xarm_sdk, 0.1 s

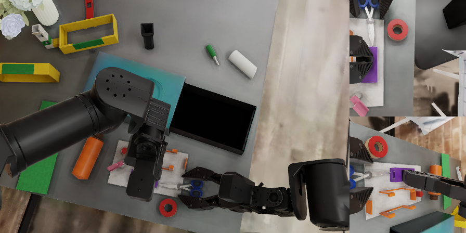R 296 41 22, 24 73 -63, 94 -33 -2, 43. L 331 131 46, -19 6 -98, 32 95 -1, 8. Camera 197 81 901, 31 -4 -95, -12 -99 0
right.set_servo_cartesian([295.8, 40.5, 22.1, -178.4, -50.7, 69.6])
right.set_gripper_position(341)
left.set_servo_cartesian([331.2, 131.3, 45.9, -179.7, -11.5, 161.5])
left.set_gripper_position(65)

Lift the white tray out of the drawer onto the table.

right.set_servo_cartesian([296.1, 32.9, 30.4, -179.7, -49.6, 72.0])
right.set_gripper_position(503)
left.set_servo_cartesian([331.2, 131.3, 45.9, -179.8, -11.5, 161.5])
left.set_gripper_position(0)
